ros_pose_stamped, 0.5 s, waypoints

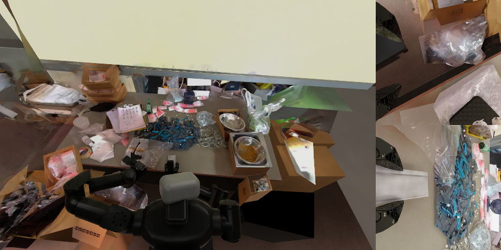R 478 79 49, 82 3 -57, 3 -100 -1, 57. L 343 314 91, 12 21 -97, 84 -54 -1, 78. Camera -102 -27 1261, 64 -2 -77, 0 -100 2
right_pose: {position: {x: 0.4779, y: 0.0794, z: 0.0487}, orientation: {x: -0.885, y: -0.013, z: -0.464, w: 0.011}}
right_gripper: {position: 0.0572}
left_pose: {position: {x: 0.3430, y: 0.3144, z: 0.0913}, orientation: {x: -0.870, y: -0.478, z: -0.102, w: 0.064}}
left_gripper: {position: 0.0783}

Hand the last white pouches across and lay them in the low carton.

right_pose: {position: {x: 0.4777, y: 0.0796, z: 0.0484}, orientation: {x: -0.885, y: -0.013, z: -0.465, w: 0.011}}
right_gripper: {position: 0.0439}
left_pose: {position: {x: 0.3390, y: 0.2917, z: 0.1106}, orientation: {x: -0.876, y: -0.467, z: -0.108, w: 0.055}}
left_gripper: {position: 0.0777}
